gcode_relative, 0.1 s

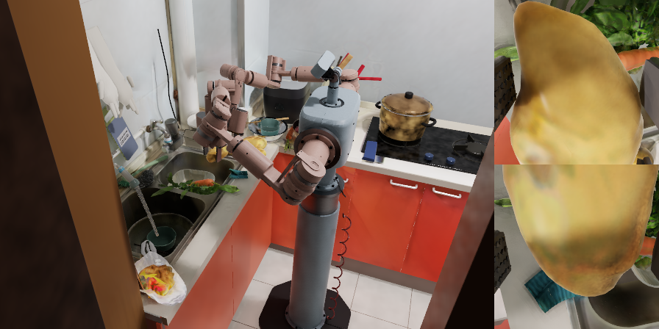R 451 -23 368, 9 34 -94, 98 -21 2, 82. L 473 57 370, 5 -5 -100, 94 -33 6, 69. Camera -250 1457 1394, 31 -77 -56, -93 -37 0

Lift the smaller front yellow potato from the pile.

T1 G91 G1 X-6.7 Y-15.5 Z1.2 A-0.2 B0.0 C-3.2 S82.0
T2 G91 G1 X4.6 Y19.2 Z-0.4 A0.0 B0.0 C0.0 S44.7
